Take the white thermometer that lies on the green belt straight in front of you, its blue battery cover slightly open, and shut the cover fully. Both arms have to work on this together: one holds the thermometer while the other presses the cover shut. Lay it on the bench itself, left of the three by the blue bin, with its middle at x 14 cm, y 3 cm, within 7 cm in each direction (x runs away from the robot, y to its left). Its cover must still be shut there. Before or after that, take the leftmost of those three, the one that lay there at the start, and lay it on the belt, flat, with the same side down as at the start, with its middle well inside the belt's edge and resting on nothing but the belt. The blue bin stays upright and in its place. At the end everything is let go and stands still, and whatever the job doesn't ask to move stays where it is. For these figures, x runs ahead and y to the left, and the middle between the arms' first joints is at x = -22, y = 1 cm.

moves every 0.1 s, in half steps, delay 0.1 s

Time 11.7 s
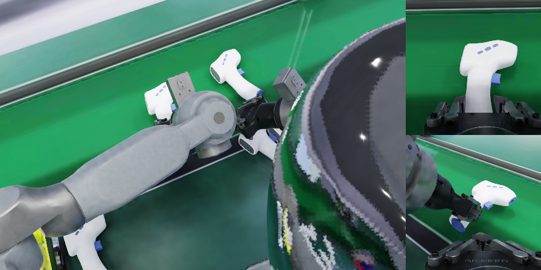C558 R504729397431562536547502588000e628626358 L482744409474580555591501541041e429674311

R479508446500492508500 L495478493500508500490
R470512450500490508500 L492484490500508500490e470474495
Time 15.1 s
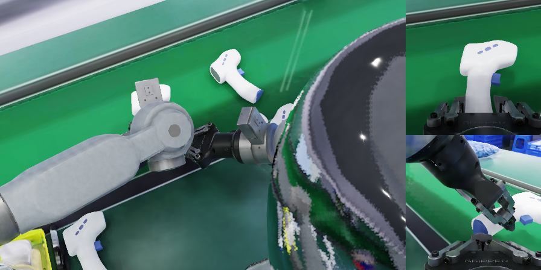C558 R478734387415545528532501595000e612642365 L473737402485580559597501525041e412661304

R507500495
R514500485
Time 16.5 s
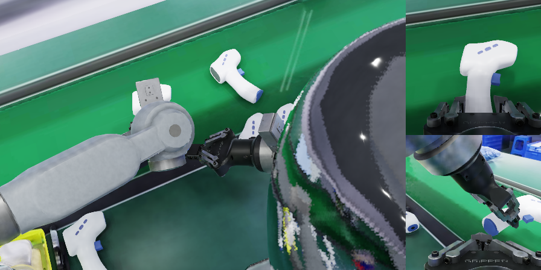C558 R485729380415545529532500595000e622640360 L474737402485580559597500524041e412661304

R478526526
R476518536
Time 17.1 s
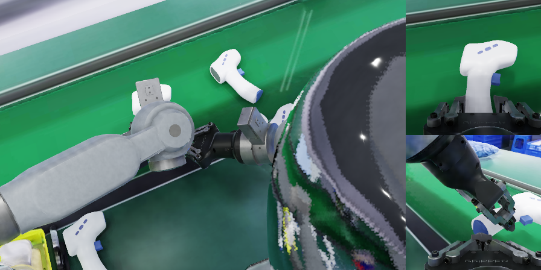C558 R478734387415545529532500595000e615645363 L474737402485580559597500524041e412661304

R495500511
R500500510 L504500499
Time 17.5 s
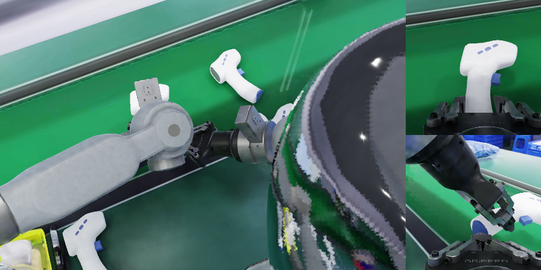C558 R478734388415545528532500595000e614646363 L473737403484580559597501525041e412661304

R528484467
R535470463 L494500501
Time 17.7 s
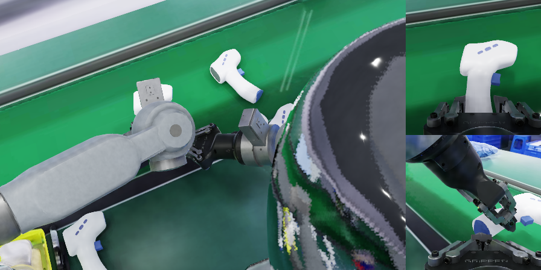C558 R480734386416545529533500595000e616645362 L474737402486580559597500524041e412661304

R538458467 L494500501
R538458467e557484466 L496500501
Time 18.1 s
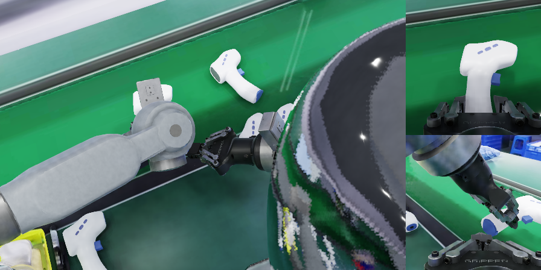C558 R487727379416545529533500595000e626641358 L474737402485580559597500524041e412661304

hold
hold
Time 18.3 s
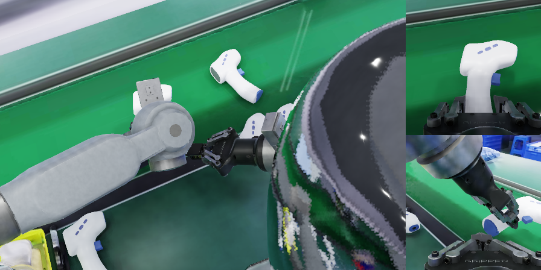C558 R487726379416545529533500595000e627641357 L474737402485580559597500524041e412661304

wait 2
R527486500502500500540 L506502481500506500490
R554472498502500500540 L513504460500512500490
R557472500500500500540 L520504455500514500490
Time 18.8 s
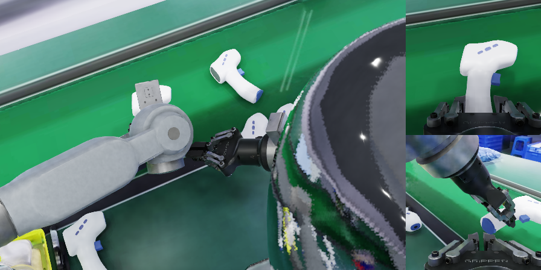C558 R490725378415545529532499595017e630640355 L474737400486579559598501522041e410661303

R547474500500500500534 L528504447500516500490
R543476501500500500522 L530502437500520500490
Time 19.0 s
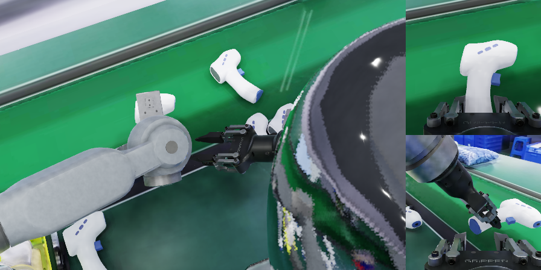C558 R496722378415545529532500595045e635637351 L475737396488579560598501517041e408661300

R541478499500500500511e542492458 L532506431500520500490
R535482500e537494461 L531504433500520498490
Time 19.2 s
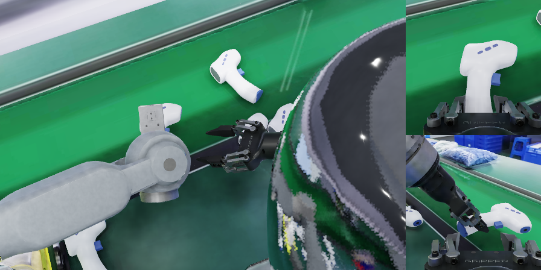C558 R500720378415545528532500595060e639635347 L478738389492579561599502511041e406661297

R531484501 L534504430498522498490
R529484500 L531504427500522500490
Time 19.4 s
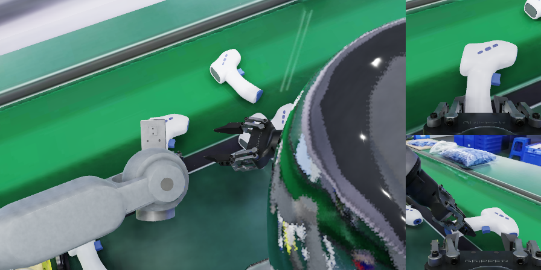C558 R504718378415545529532500595061e643635343 L480738383497579561600502503041e403660293

R518488502 L525502454500512500490e492512474
R516490500 L525504452498512500490e492514472
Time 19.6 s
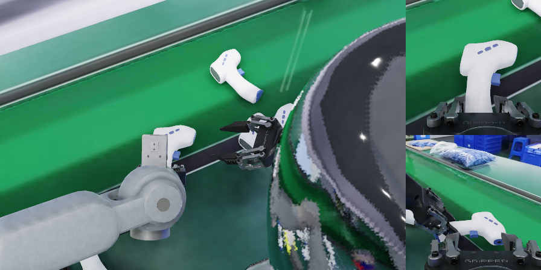C558 R506717378415545529532500595061e645634341 L482739376500579561600502497041e401660290

R519490498 L527500444500518498490
R522490501 L531504427498520498490
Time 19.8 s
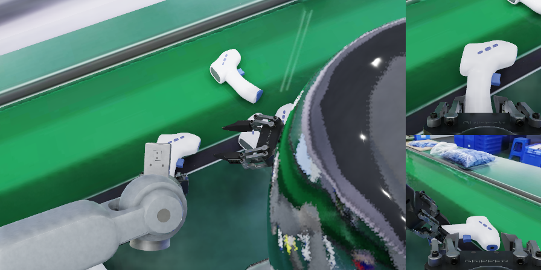C558 R508716378415545529532500595061e646633339 L484739372503579561600503492041e400661287

R512494501 L521502453498512500490
R512492501 L520510455500512498490
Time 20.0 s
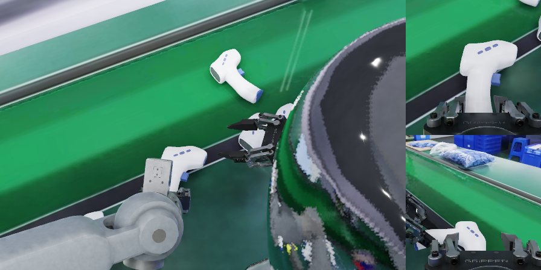C558 R510715378415545529532500595061e648633337 L486740366506579561599502486041e398660284

R516490500 L517518444502514498490
R516492502 L516524438496510499490
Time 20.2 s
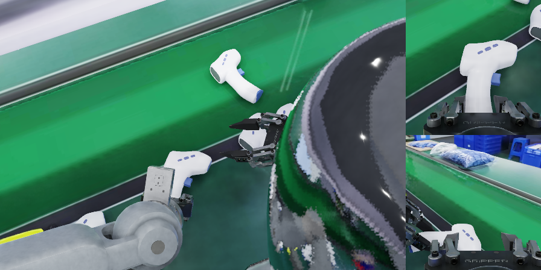C558 R511714378415545529532500595061e649632336 L487741362509578561598503482041e398660282

R515492499 L511524451498506500490
R517492498 L504530456500506498490e495514466
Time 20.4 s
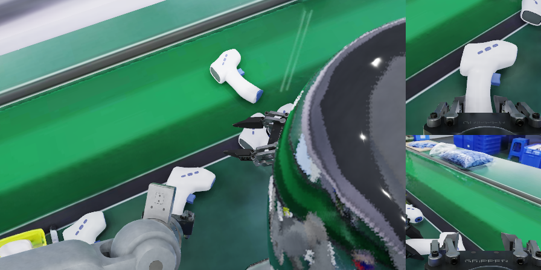C558 R512713378415545529532500595061e650632334 L489743356511579560598503479041e396661278

R516492500 L501536457e497514469
R514492501 L500526471
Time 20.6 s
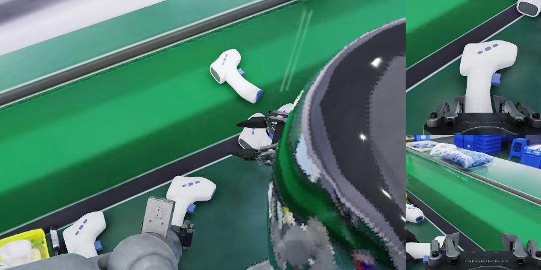C558 R514712378415545529532500595061e651631332 L488747352512579560597503477041e396662275

R512492501 L502512490500500500522
R510494500 L501506494500500500522
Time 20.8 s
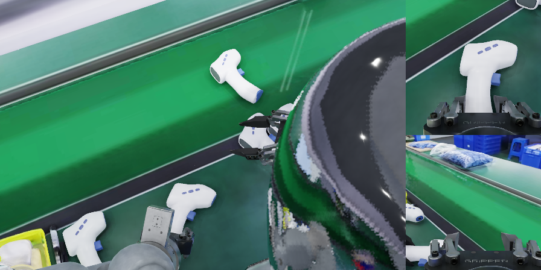C558 R515712378415545529532500595061e652631331 L488749350512579560597502477041e396662274

R508496500 L504500501500500500519
R508496500 L505502497498500500506
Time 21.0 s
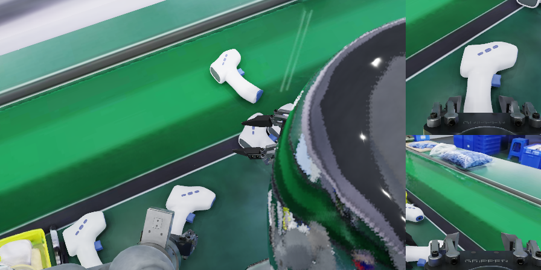C558 R516711378415545529532500595061e653630330 L488749350512579560597503477058e396662274

R508496502 L504472493
R506496501 L500448490
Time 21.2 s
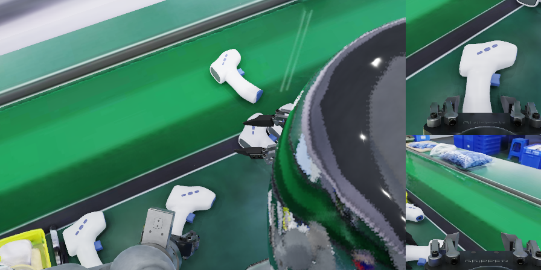C558 R517711378415545529532500595061e653630329 L488748349512580560597503477061e396662274

R504496501 L503446495
R502496500 L505458495
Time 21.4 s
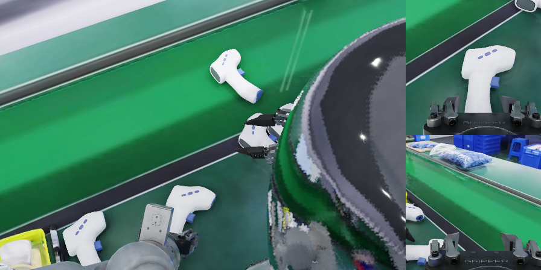C558 R517711378415545529532500595061e653630328 L488743348512580560597503477061e395660273

R502496500 L503464495
L503466497
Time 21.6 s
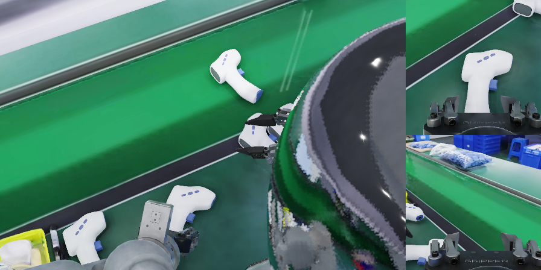C558 R517711378415545529532500595061e653630328 L488739347512580559597503477061e394659273

R502498500 L503472497
L503478497
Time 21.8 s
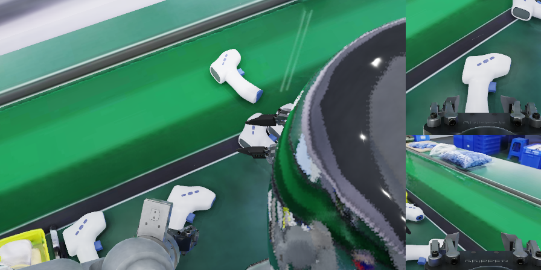C558 R518711378415545529532500595061e654630328 L488737347512579560597503477061e394658272

R502498500 L503482497
L503484497
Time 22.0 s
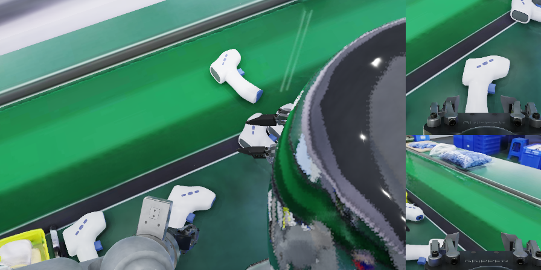C558 R518711378415545529532500595061e654630328 L488735347512579560597503477061e393657272

L500484498
R502498500 L500486498
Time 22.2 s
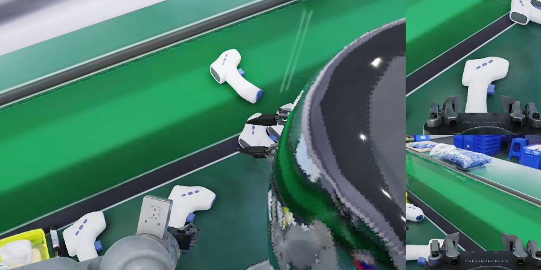C558 R518710378415545529532500595061e654630327 L488733346512579560597503477061e393657272

L500486498
L502490498
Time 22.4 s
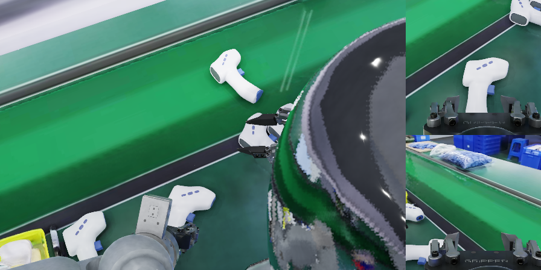C558 R518710378415545529532500595061e654630327 L488732346512579560597503477061e393656272

L502494500
hold
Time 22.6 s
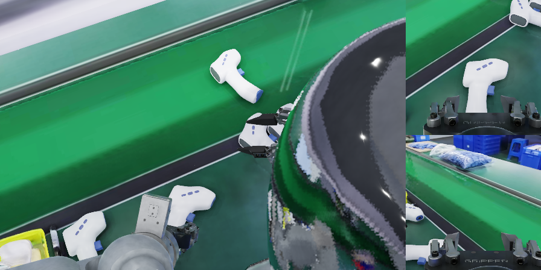C558 R518710378415545529532500595061e654630327 L488731346512579560597503477061e393656272

hold
hold
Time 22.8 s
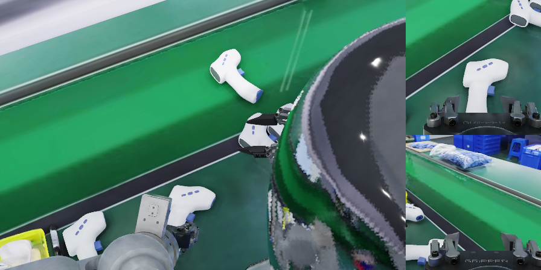C558 R518710378415545529532500595061e654630327 L488731346512579560597503477061e393656272

hold
hold
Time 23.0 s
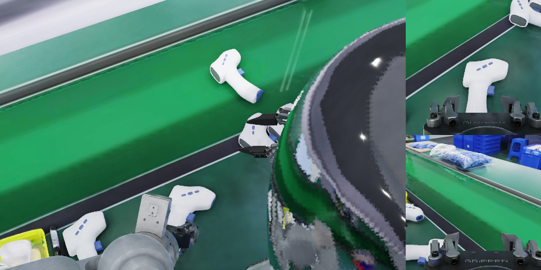C558 R518710378415545529532500595061e654630327 L488731346512579560597503477061e393656272

hold
hold
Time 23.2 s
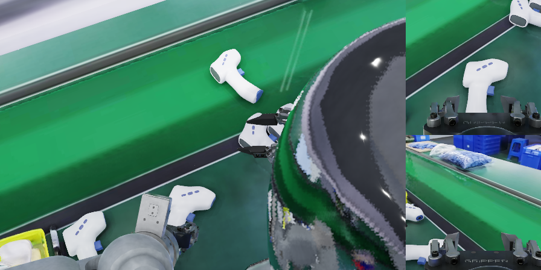C558 R518710378415545529532500595061e654630327 L488731346512579560597502477061e393656272

hold
hold
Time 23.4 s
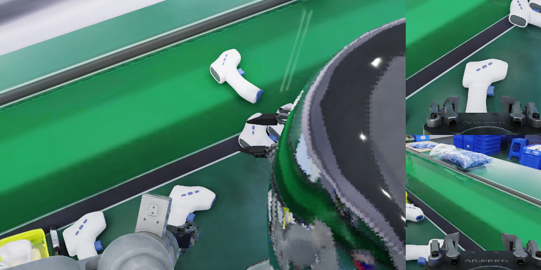C558 R518710378415545529532500595061e654630327 L488731346512579560597502477061e393656272

hold
hold
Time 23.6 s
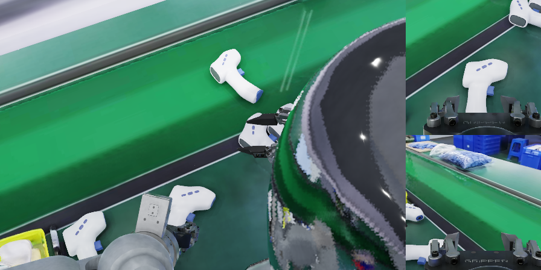C558 R518710378415545529532500595061e654630327 L488731346512579560597502477061e393656272

hold
hold
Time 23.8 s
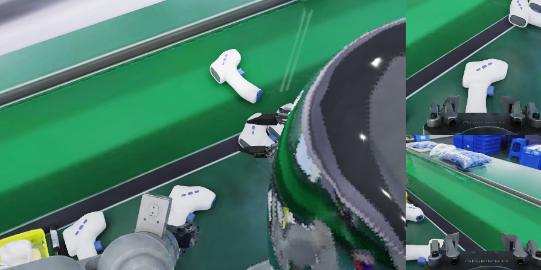C558 R518710378415545529532500595061e654630327 L488731346512579560597502477061e393656272

done
